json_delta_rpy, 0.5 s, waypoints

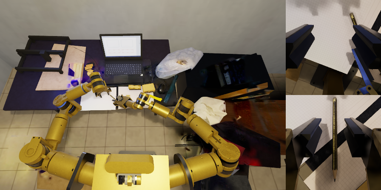R 506 183 39, 44 53 -72, 76 -64 -1, 32. L 515 263 100, 13 6 -99, 42 -91 0, 51. Camera -24 -31 1272, 42 -1 -91, 1 -100 2

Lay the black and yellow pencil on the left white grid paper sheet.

{"right": {"position": {"x": -7.3, "y": -10.8, "z": 23.3}, "grip": 0.55}, "left": {"position": {"x": 0.2, "y": 0.1, "z": 0.1}, "grip": 0.57}}
